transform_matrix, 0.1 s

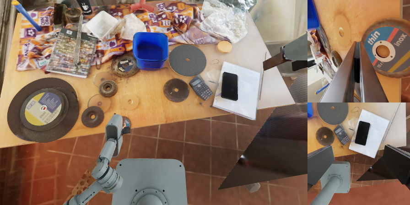R 577 -406 369, 24 1 -97, 2 -100 0, 88. L 473 147 35, 70 -4 -72, -71 6 -70, 0. Base. Head 0 70. Camera 304 2 754, 34 -2 -94, 1 -100 2
right matrix: 0.971 0.016 0.238 0.577 0.015 -1.000 0.006 -0.406 0.238 -0.002 -0.971 0.369; gripper: 0.088
left matrix: -0.069 -0.714 0.697 0.473 -0.998 0.058 -0.038 0.147 -0.013 -0.698 -0.716 0.035; gripper: 0.000
base: 0.000 0.000 0.000
head: 0.000 1.221

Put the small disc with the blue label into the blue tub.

right matrix: 0.971 0.017 0.238 0.577 0.016 -1.000 0.006 -0.406 0.238 -0.002 -0.971 0.369
left matrix: 0.085 -0.568 0.819 0.441 -0.996 -0.070 0.055 0.153 0.026 -0.820 -0.572 0.039
